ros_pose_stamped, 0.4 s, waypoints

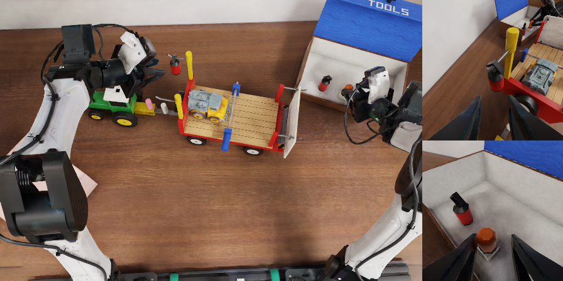R 479 -376 62, 82 33 -47, 38 -92 1, 40. L 477 134 202, 40 -78 -48, -90 -42 -7, 30. Camera 23 28 898, 36 -2 -93, -4 -100 0
right_pose: {position: {x: 0.4787, y: -0.3761, z: 0.0618}, orientation: {x: -0.840, y: -0.168, z: -0.506, w: 0.098}}
right_gripper: {position: 0.0403}
left_pose: {position: {x: 0.4766, y: 0.1338, z: 0.2022}, orientation: {x: 0.716, y: -0.476, z: 0.446, w: 0.251}}
left_gripper: {position: 0.0304}

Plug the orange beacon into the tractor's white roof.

right_pose: {position: {x: 0.4837, y: -0.3698, z: 0.0617}, orientation: {x: -0.839, y: -0.168, z: -0.507, w: 0.102}}
right_gripper: {position: 0.0399}
left_pose: {position: {x: 0.4754, y: 0.1338, z: 0.2027}, orientation: {x: 0.713, y: -0.477, z: 0.446, w: 0.253}}
left_gripper: {position: 0.0302}
